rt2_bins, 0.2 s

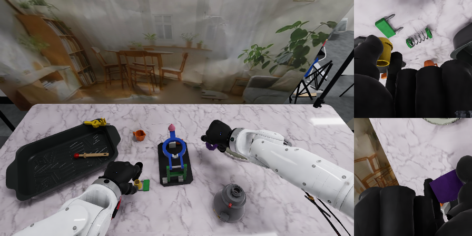R 546 -164 85, 21 -7 -97, -74 -66 -12, 40, tips -24 -122 188, -8 -178 199, -24 -135 99, -2 -129 88, 10 -129 84. L 367 122 94, 3 -44 -90, 98 19 -6, 18, tips -10 142 196, 1 161 184, -23 135 90, -9 132 79, 7 126 76. Camera 96 -11 705, 68 0 -73, 0 -100 1

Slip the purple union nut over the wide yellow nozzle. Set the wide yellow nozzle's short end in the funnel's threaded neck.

0 126 121 132 143 136 121 190 128 128 128 128 128 128 128 128 128 128 128 128 128 128 128 124 105 134 128 130 113 255 128 128 128 128 128 128 128 128 128 128 128 128 128 128 128
